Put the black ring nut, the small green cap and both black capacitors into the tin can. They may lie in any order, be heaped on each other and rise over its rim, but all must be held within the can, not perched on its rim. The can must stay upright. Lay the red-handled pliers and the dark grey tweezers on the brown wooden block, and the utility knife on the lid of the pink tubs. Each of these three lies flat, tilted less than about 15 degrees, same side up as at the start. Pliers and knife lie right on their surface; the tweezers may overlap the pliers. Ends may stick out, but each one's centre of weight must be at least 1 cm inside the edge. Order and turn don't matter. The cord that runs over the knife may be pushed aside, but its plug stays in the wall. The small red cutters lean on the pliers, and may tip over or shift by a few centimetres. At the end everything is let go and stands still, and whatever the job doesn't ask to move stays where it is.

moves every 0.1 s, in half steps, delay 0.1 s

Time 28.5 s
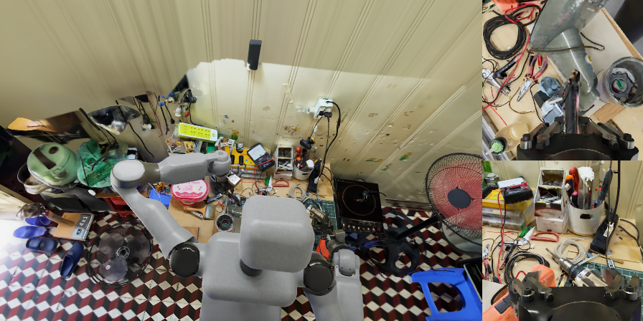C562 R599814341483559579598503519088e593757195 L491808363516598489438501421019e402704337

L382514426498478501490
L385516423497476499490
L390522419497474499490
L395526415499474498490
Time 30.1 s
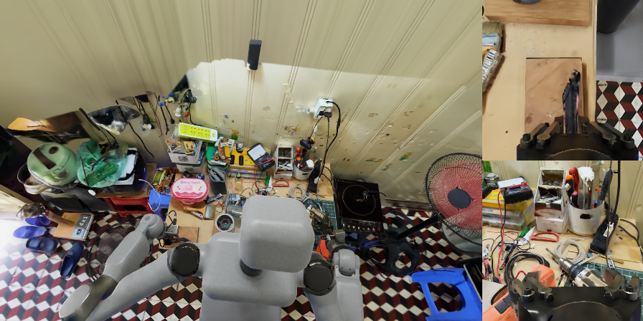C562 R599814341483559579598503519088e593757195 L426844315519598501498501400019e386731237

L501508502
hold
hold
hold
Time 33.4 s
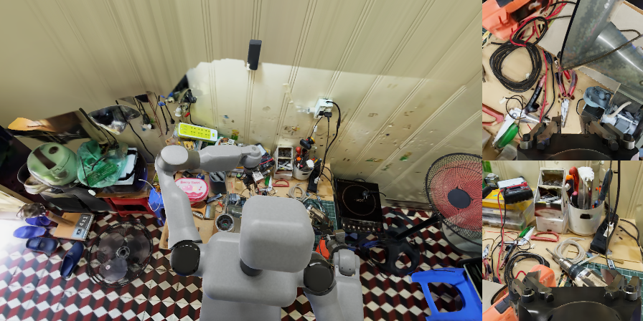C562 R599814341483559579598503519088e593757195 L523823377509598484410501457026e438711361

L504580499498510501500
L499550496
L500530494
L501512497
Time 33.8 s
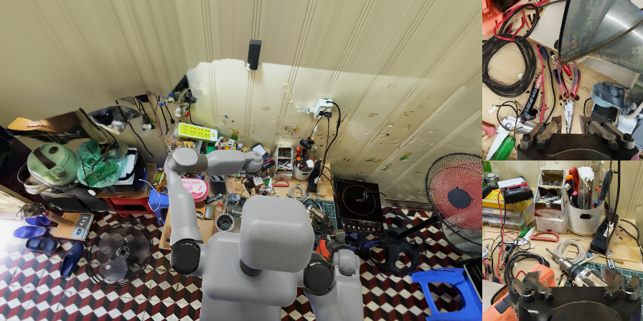C562 R599814341483559579598503519088e593757195 L524836377507598483407501463026e444719363

L499504498
L500502500
hold
L500510500
L501516497
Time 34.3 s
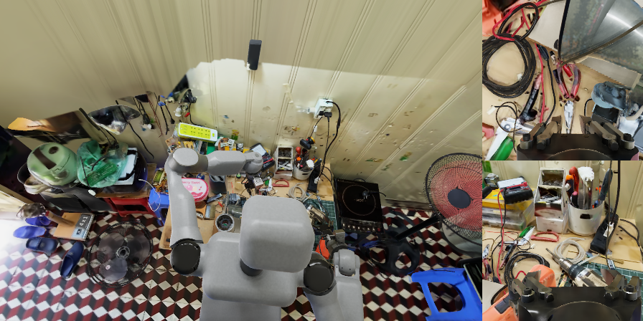C562 R599814341483559579598503519088e593757195 L524838377507598483407501463026e444720363

L500532494
L501544491
L500556487
L502560487
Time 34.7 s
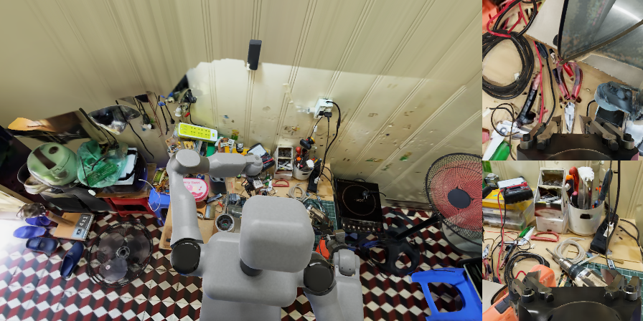C562 R599814341483559579598503519088e593757195 L525844376508598483407501463026e445723363

L502552489
L501542491
L501526496
L499516496
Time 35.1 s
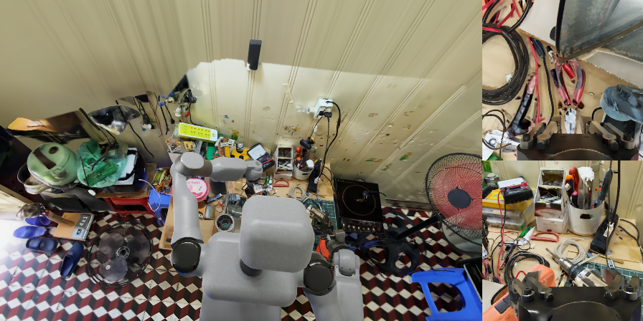C562 R599814341483559579598503519088e593757195 L525853374507598483407501463026e448729364

L502508499
hold
hold
hold
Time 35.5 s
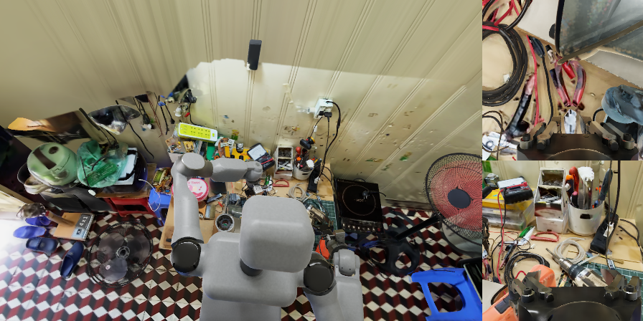C562 R599814341483559579598503519088e593757195 L525855374507598483407501463026e448730364

hold
L499500498500500500474
L500500500500500500475
L500500500500500500483
L499500498500500500483
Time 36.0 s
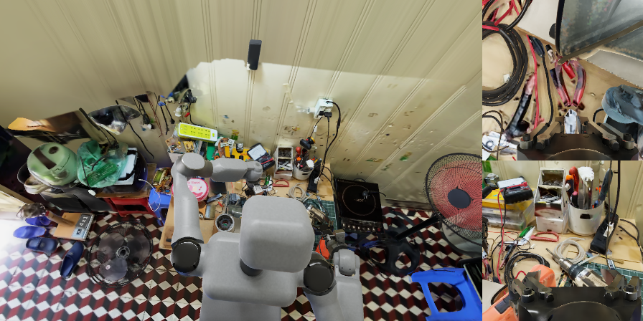C562 R599814341483559579598503519088e593757195 L525855374507598483407501463018e448730364

L499500498500500500483
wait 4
L500492500
L500486500
L498468507
L498456511
L497440528
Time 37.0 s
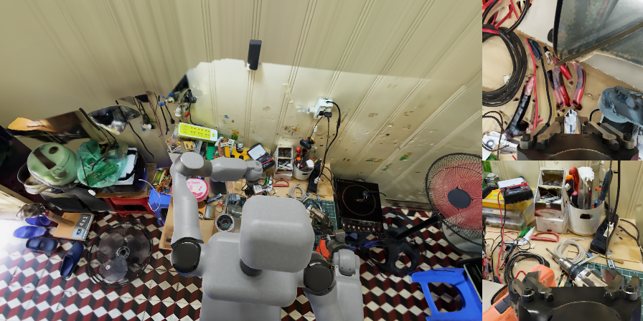C562 R599814341483559579598503519088e593757195 L525851374507598483407500463017e447727364

L494434538
L497422535
L498416526
L504404511
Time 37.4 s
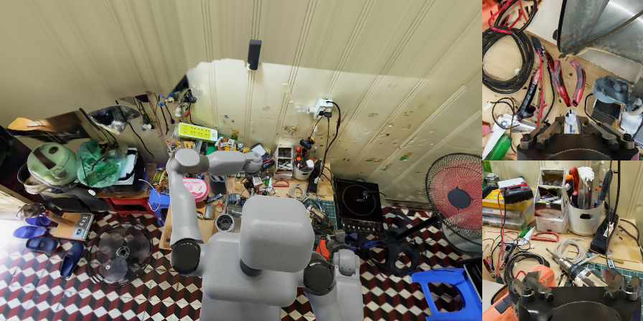C562 R599814341483559579598503519088e593757195 L523839379507598483407500463017e444720363

L504398505
L488394496502488499490
L468396487504478499490
L432420466503474501490
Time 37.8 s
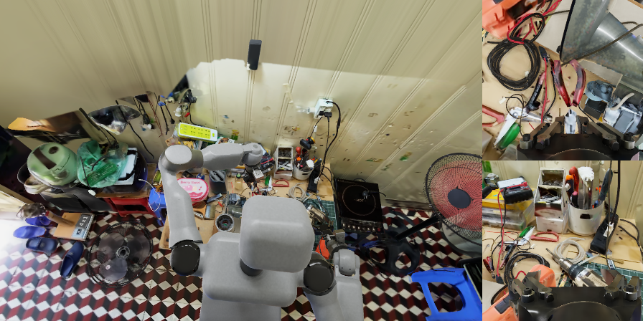C562 R599814341483559579598503519088e593757195 L521819379508598484409500458017e437710360

L404444448503472501490
L385468435500472500490
L383478434500474500490
L380486433500474500490e383482404
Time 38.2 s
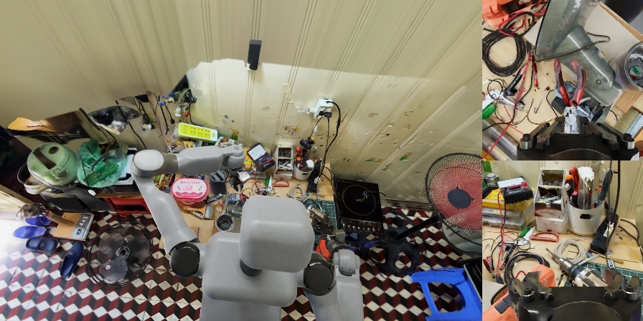C562 R599814341483559579598503519088e593757195 L501809370510599487420500440017e416703348

L381490435502474499490e388490392
L378494433500474500490
L381496435500476500490
L383498434500476500490
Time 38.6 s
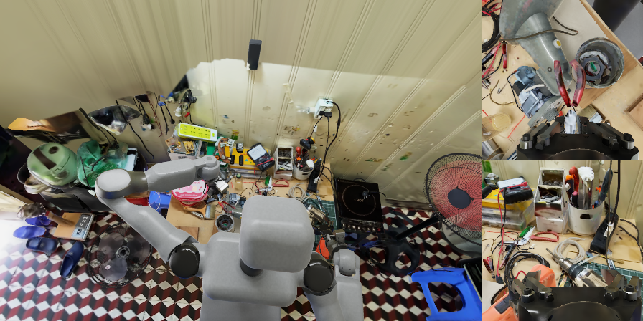C562 R599814341483559579598503519088e593757195 L477808357512599490433501426017e393703325

L383500434499474498490
L385504433499472498490
L386508437499472498490
L390518438501470497490
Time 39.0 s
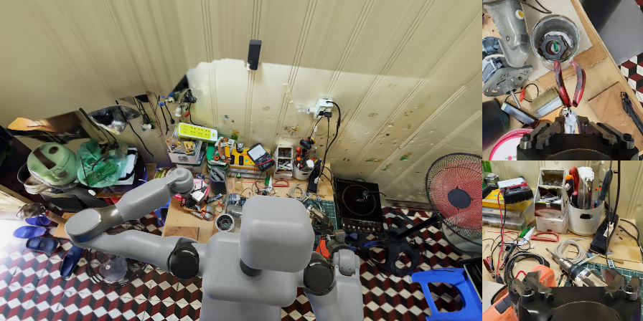C562 R599814341483559579598503519088e593757195 L452809344513599492447500415017e378716292

L390528442501468497490
L397546444499466496490
L401562449499464496490
L418588458499464496490e528496406
